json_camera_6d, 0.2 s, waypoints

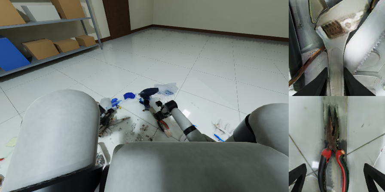R 142 174 771, -13 47 87, 89 -34 31, 82. L -327 242 789, 2 67 75, 84 39 -38, 23. Base. Camera 759, 0 -70 -71
{"right": {"position": [0.142, 0.174, 0.771], "rotation": [-0.441, -0.817, 0.372, 0.888, -0.336, 0.314], "gripper": 0.082}, "left": {"position": [-0.327, 0.242, 0.789], "rotation": [0.547, -0.633, 0.548, 0.837, 0.394, -0.380], "gripper": 0.023}, "base": [0.000, 0.000, 0.000]}

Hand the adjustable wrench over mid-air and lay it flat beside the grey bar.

{"right": {"position": [0.139, 0.172, 0.768], "rotation": [-0.439, -0.821, 0.366, 0.886, -0.327, 0.330], "gripper": 0.083}, "left": {"position": [-0.323, 0.231, 0.780], "rotation": [0.537, -0.643, 0.546, 0.843, 0.378, -0.383], "gripper": 0.000}, "base": [0.000, 0.000, 0.000]}
